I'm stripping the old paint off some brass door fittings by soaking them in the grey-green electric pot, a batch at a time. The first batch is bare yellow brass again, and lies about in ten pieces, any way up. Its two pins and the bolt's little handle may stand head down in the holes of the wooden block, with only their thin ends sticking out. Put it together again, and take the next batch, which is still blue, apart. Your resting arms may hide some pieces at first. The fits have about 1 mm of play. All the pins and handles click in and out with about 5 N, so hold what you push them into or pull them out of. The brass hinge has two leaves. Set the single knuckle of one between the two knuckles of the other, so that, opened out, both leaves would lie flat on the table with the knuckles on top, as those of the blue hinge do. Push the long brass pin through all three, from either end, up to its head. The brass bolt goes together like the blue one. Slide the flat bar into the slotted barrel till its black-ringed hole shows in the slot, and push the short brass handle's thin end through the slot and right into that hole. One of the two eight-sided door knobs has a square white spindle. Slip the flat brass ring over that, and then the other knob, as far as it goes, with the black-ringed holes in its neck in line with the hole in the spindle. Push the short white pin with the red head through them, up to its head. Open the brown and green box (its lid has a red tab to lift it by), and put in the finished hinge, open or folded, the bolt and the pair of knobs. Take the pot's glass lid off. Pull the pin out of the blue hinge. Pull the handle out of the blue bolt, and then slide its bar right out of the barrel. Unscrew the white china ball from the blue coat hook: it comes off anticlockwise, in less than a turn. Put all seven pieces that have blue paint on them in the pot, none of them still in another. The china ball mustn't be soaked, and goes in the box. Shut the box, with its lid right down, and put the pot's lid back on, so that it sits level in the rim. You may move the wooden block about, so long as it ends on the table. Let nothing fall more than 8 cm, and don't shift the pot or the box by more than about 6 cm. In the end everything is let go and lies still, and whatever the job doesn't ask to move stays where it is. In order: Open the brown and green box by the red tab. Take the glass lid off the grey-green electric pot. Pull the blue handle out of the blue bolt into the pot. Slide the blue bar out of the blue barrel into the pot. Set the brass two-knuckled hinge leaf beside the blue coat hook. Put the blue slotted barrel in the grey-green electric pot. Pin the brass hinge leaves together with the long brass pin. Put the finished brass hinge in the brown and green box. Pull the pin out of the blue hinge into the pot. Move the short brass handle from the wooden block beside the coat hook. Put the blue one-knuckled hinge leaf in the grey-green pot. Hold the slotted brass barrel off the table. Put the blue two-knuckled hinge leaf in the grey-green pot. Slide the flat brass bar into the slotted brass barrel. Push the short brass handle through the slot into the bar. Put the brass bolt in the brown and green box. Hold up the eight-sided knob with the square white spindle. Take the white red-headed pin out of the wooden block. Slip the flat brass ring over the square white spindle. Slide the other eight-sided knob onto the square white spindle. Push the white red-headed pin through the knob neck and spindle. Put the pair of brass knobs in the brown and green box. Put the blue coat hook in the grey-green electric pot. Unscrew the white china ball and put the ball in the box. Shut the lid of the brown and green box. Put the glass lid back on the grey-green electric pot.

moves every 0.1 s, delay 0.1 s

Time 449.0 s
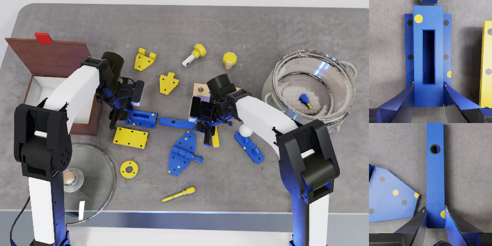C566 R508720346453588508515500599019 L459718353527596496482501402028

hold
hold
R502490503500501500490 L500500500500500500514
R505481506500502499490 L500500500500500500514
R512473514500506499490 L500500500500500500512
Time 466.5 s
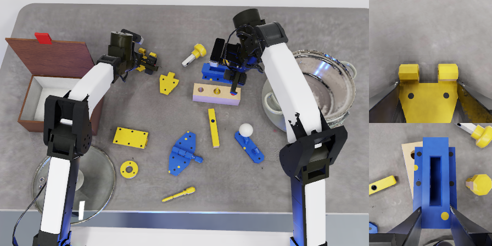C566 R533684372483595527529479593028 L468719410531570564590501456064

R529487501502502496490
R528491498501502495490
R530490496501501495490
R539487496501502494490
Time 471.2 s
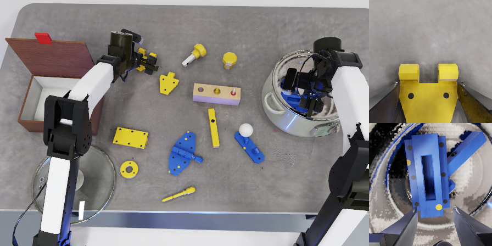C566 R591694356518596520533475591039 L468719410531571563590501456064

L516450498506501499490
L525433498511500497490
L529426497514500497490
L529427493514499496490
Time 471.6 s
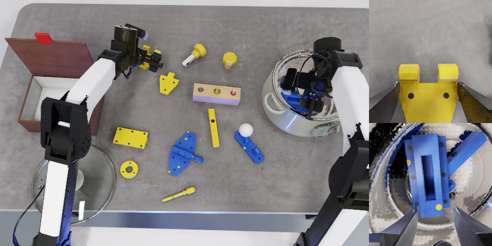C566 R591694356518596520533475591039 L473710406532572562589500454064

L528429491514499496490
L530436487512499496490
L533443483510499496490
L533459481506499496490
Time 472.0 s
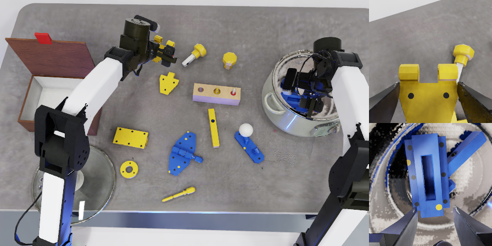C566 R591694356518596520533475591039 L486689399536564568588501453064

L530472480504499497490
L527480481502498498490
L516481491503498499490
L517479489504498498490
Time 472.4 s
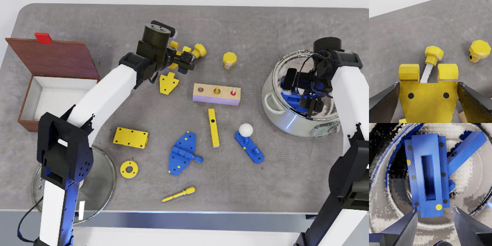C566 R591694356518596520533475591039 L497685390537565567588498453064

L520479485504499498490
L524479481503498498490
L521480486504499498490
L518481485503499499490
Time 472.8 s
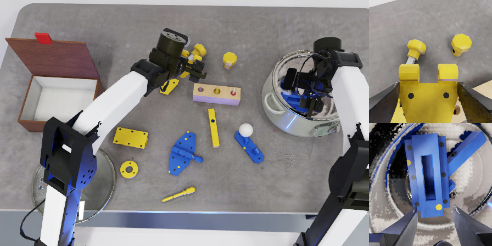C566 R591694356518596520533475591039 L504685382537567564588497452064

L519481483503498499490
L521481479503498499490
L519481484504499498490
L517481483504499498490
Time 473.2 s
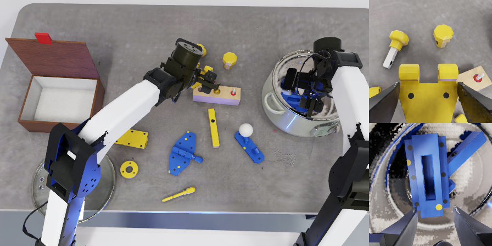C566 R591694356518596520533475591039 L512686373536570562588498452064

L517481481504498498490
L518480477503498498490
L517480483503499497490
L515481483504499498490
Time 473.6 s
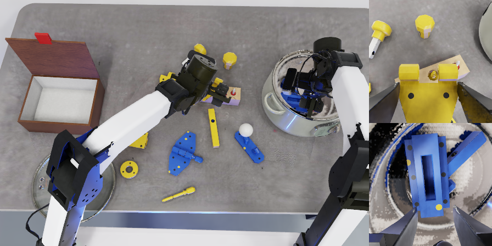C566 R591694356518596520533475591039 L520686362536572559587497451064

L514481480504498499490
L516481475504497499490
L515480481504499497490
L512481481504498497490
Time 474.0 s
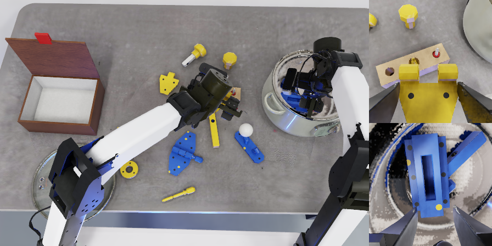C566 R591694356518596520533475591039 L526686351535574557587498450064

L512481478504498498490
L513481474504498499490
L513482480504499498490
L510485481505499497490
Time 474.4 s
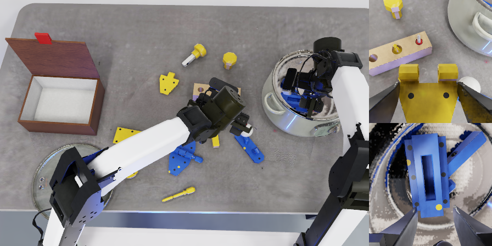C566 R591694356518596520533475591039 L531685340534576556586499449064

L510487478505498497490
L512486476505498497490
L516494475505499496490
L512504480505498496490
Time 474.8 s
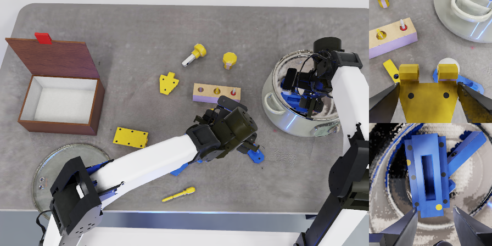C566 R591694356518596520533475591039 L534687329533576556586501449064

L510508486506498496490
L510510488506498495490
L509513490506498494490
L508517490506498494490
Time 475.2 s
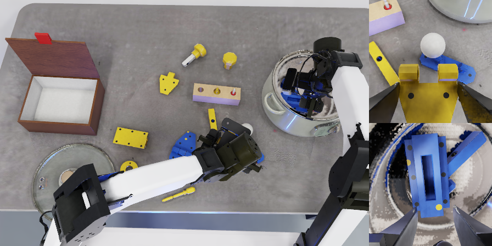C566 R591694356518596520533475591039 L536697320532576556586502448064

L508506496506498494490
L507506496506498494490
L506508495506498494490
L504513493505498495490
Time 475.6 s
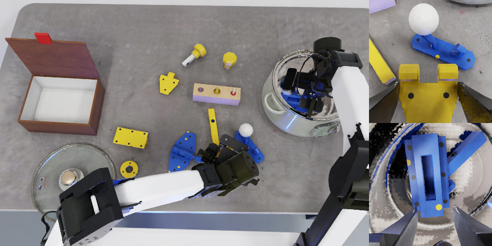C566 R591694356518596520533475591039 L536705315533575557586501448064

L506505497505499495490
L506500502505498494490
L506499504505498494490
L505500504505498495490
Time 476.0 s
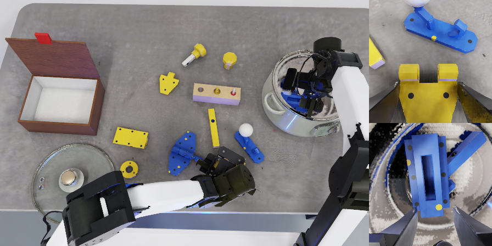C566 R591694356518596520533475591039 L536715311533575557585502448064

L505497504505498495490
L506494505505498495490
L506491506505498495490
L505493506504499496490
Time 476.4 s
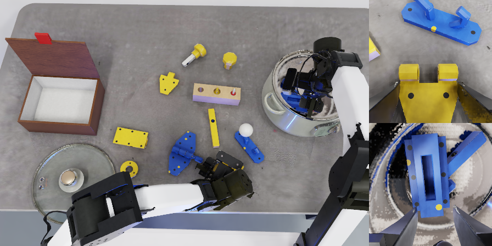C566 R591694356518596520533475591039 L535719310534574558586501448064

L505496505503499496490
L504498504503499497490
L503500503502500497490
L502499502
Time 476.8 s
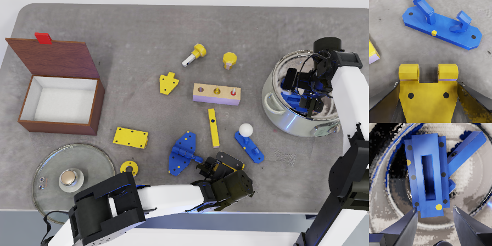C566 R591694356518596520533475591039 L536719311535571561586501450064

L502499502
L501499501500500499514
L501499501500500499514
L501499501500500499512
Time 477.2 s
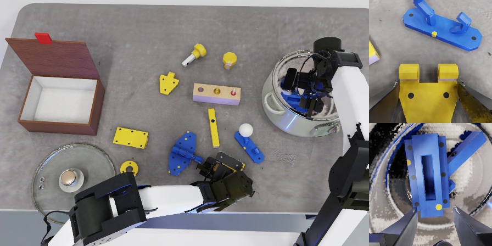C566 R591694356518596520533475591039 L537719311535571561586501450069

L500497502
L500498502
L500498502
L500498501
L501498501
L501498501
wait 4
R500488500 L498493496
R500476500 L495488491
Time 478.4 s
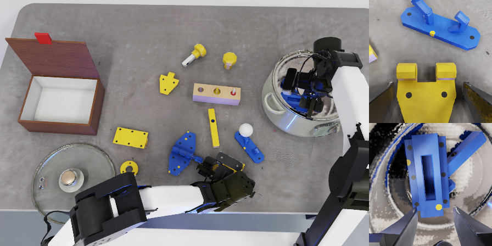C566 R591694356518596520533475591039 L537719311536571561586500449076

R500467499 L491482491
R500465496 L492477493
R500474496 L494479497502498498500
R500476493498499503500 L490480507502496498500
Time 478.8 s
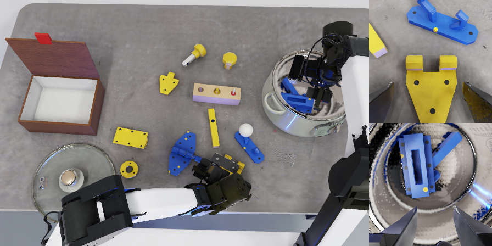C566 R592680357518596522533473590039 L533715308535572560586500449076

R500472491499499505500 L485478516502495498500
R498473492500498505500 L486478519502495497500
R493481492500497507500 L485478522503495497500
R488486492500495509500 L482478525502494497500
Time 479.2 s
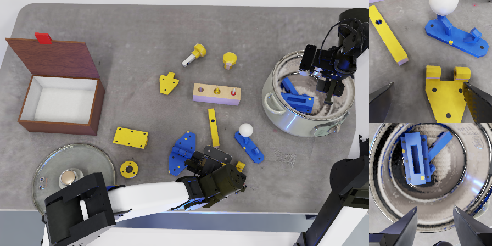C566 R592670356515596524534472590039 L528709312534571561588498453076

R487487493501494510500 L482477525502495497500
R480497495500493511500 L480477525503495497500
R471507498499491511500 L479478524503495497500
R468514500499491511500 L479478523503495497500
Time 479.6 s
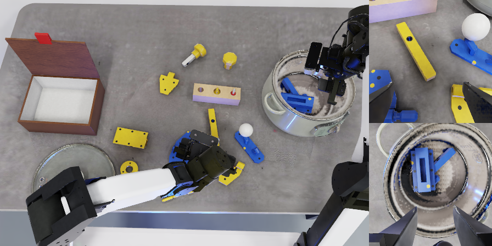C566 R588665354503597526531475592039 L521703321531570564592496460076

R465517500499491511500 L479477523503495497500
R464518500499491512500 L477478522503495498500
R462520500499490512500 L476478522503495498500
R463520497498490512500 L476478520503495498500
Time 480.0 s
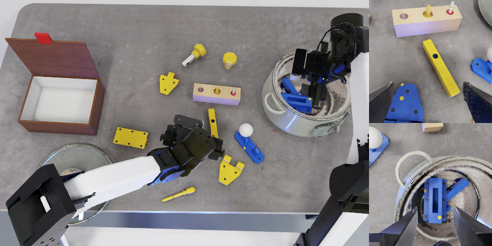C566 R575672353485596523523481595039 L511696331528568568595493468076

R463519495498490511500 L476478518503495498500
R462519494498490512500 L476479518504495498500
R462518491498491512495 L478481515504496498500
R463518489498491512495 L481482513503497498500
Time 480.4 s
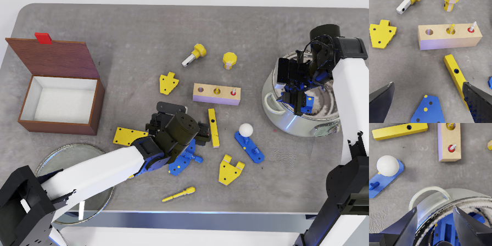C566 R562679351470594517514486598038 L501691338524567570596492475076

R463517488498491512500 L484483511503497498500
R464517486498491512500 L491487507503498499500
R464516483498491512500 L498491504
R465515482498491512500 L501493502
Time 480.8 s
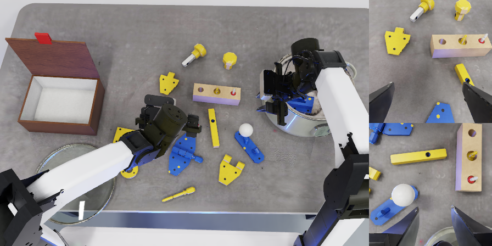C566 R550685347458590512507490599035 L496687341523566572597490478076

R466515480497491513500 L501493502
R467515478497491513500 L501493502
R468514477497491512500 L501493502
R471513474497491511500 L501494502
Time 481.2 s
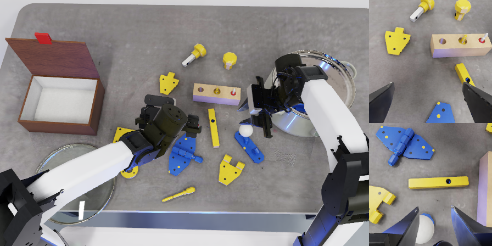C566 R537692339443582502496494600035 L496687341523566572597491478076

R474514472497491511500 L501495502
R476515471496491511500 L500496501
R479516469497491511500 L500497501
R482516467497491510500
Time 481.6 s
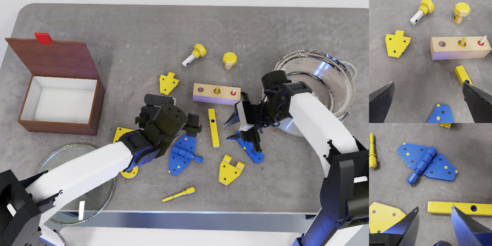C566 R528698329434574493486497599035 L496686341523564573597491478076

R483515466497491510500
R485514465497492510500
R487514464498492510500
R488513464498492509500
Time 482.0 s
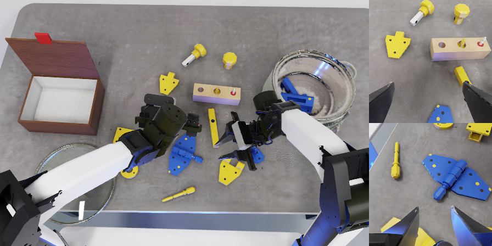C566 R523703318428567484477499597035 L496686341523564573597491478076

R491507477499495507500
R492506480499496506500
R491507480499497506500
R491508477497496505500
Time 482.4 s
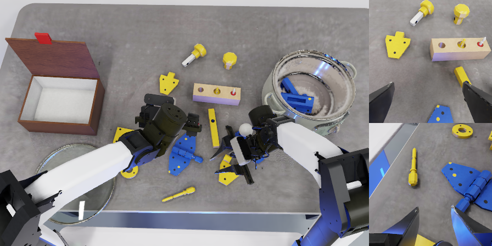C566 R520708308424561478470498595035 L496686341523564573597491478076

R492506482498497504500
R495504486498498503500
R494504488498499503500
R494504490498499502500
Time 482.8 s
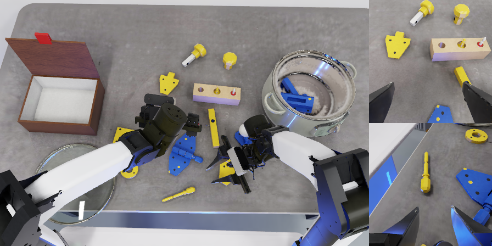C566 R517710303422558474467497594035 L496686341523564573597491478076

R493504491
R494503492
R494504491498500502500
R495504491
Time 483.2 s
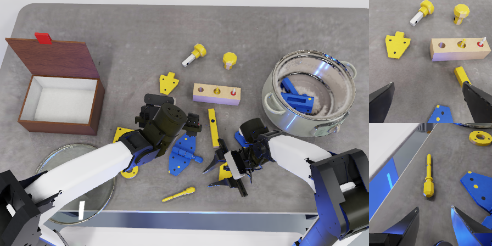C566 R515712301422557474466497594035 L496686341523564573597491478076

R495503493
R497501495
R499500495
R500500495
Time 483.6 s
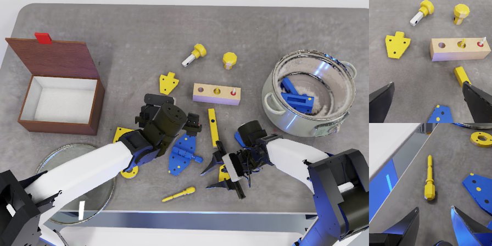C566 R514712300421556474466496594035 L496686341523564573597491478076

R500500495
R500500496
R500500497
R500500498
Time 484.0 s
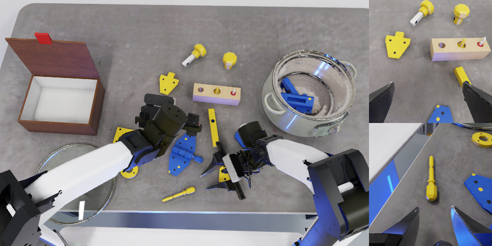C566 R514712299421555473466497594035 L496686341523564573597491478076

R500500498
hold
hold
hold
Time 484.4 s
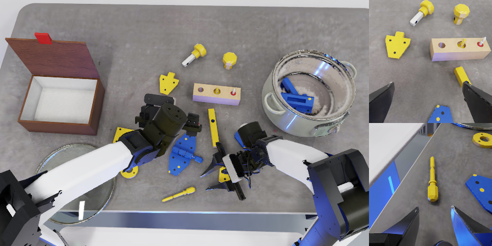C566 R514712299421555473466498594035 L496686341523564573597491478076

hold
R492506497
R486510494
R484512495
R488509499
R490508500
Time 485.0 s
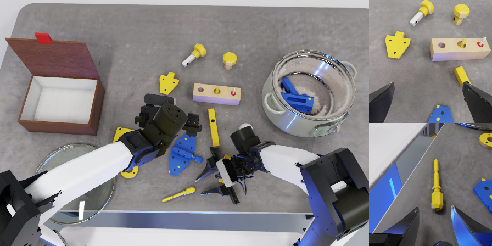C566 R510715296421555472465499594035 L496686341523564573597491478076

R492508500
R493508500
R496506502
R497505502
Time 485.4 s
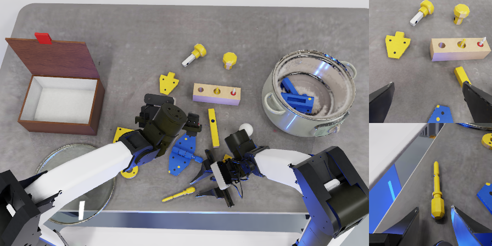C566 R506717295421554471466499594035 L496686341523564573597491478076

R496506501
R494507500
R495507501
R497505502
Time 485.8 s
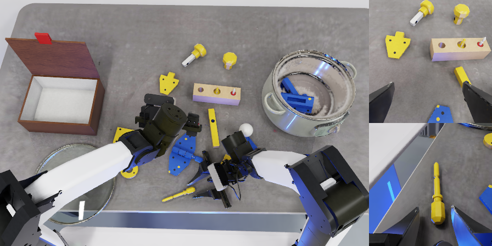C566 R505718294421554471466499594035 L496686341523564573597491478076

R500504503
R500503502501500499465
R501503502501500499465
R501502502501500499479
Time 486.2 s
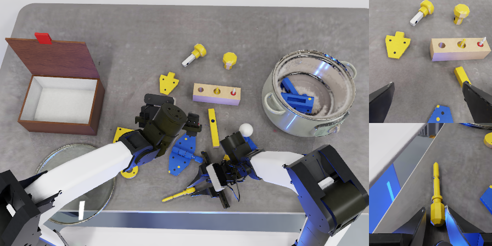C566 R504719294421554471466499594018 L496686341523564573597491478076

R500502503501500499486
R500502503501500499486
R500502503501500499486
R501502502
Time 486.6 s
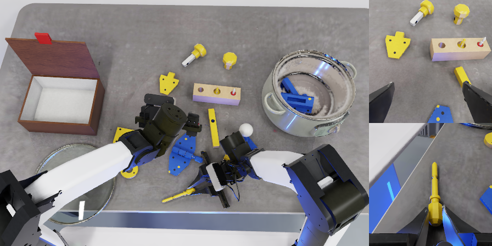C566 R504719294421554471465500594015 L496686341523564573597491478076

R501502502
R501502501
R501502501
R501502501
R501502501
R501502501
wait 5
L499506513499501502500
L498511526497503504500
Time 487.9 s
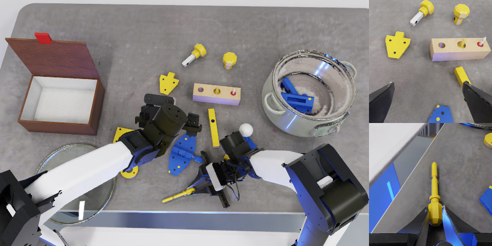C566 R504719294421554471465499594015 L496686342523564573597491478076

L496517532496504505506
L494518532495505505506
L494518530495505505500
L494518528495506504500
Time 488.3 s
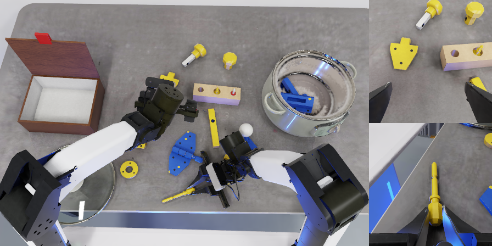C566 R504719294421554471465499594015 L494691355521568570597496476081

L492520528496505504500
L490522529496505504500
L495514517497504503500
L495514516497504502500
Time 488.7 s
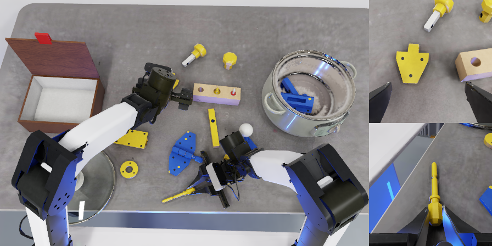C566 R504719294421554471465499594015 L491697365520572567596499472081

L496515517497504501500
L494519518497504501500
L493517516497503501500
L497510509498502501500
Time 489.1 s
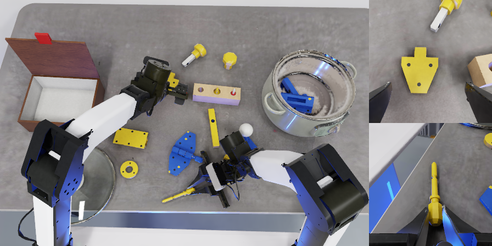C566 R504719294421554471465499594015 L487703373520574564595501469081

L502509505
L502510505
L501511506
L500509506499502499500
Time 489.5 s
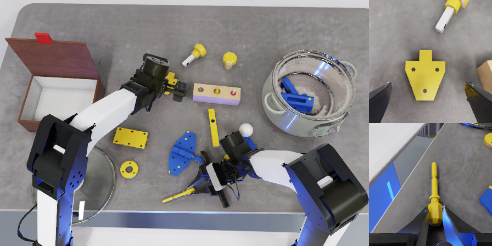C566 R504719294421554471465499594015 L487705376520575563595501468081

L502507505
L502507505
L502508504
L502507504
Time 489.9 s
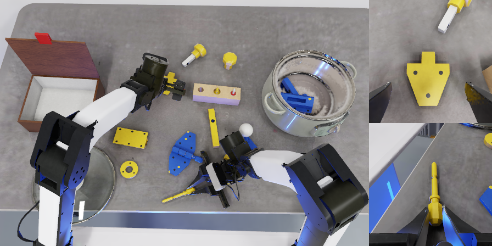C566 R504719294421554471465499594015 L486708379521575563594501467081

L502505502
L502503501
L502503500
L502503499
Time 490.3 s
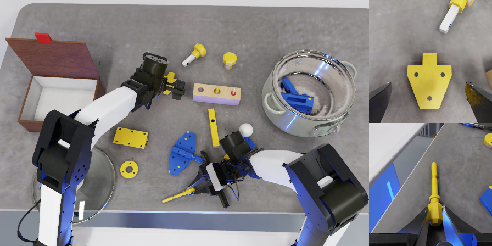C566 R504719294421554471465499594015 L486709380521575563594501467081

L502503499
L502503499
L502502499
hold
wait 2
